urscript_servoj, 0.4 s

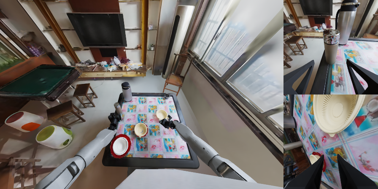R joints -6 -30 35 73 -101 -28 -19, 516 -166 88, 40 47 -79, -42 -67 -61, 37. L joints 8 38 -44 -66 50 -24 -19, 602 364 152, 96 8 -26, 8 -100 1, 90. Torso joints -65. Base. Camera 156 60 1010, 66 0 -75, 0 -100 0
servoj([-0.1052, -0.5232, 0.6063, 1.2686, -1.7613, -0.4893, -0.3323]) # right
rq_move(150) # right
servoj([0.1356, 0.6611, -0.7614, -1.1436, 0.8655, -0.4217, -0.3316]) # left
rq_move(1) # left
set_torso([-0.065])
set_base([0.000, 0.000, 0.0000])

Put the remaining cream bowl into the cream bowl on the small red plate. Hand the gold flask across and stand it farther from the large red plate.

servoj([-0.1402, -0.5401, 0.5742, 1.1995, -1.7485, -0.5344, -0.2860]) # right
rq_move(136) # right
set_base([0.000, 0.000, 0.0001])
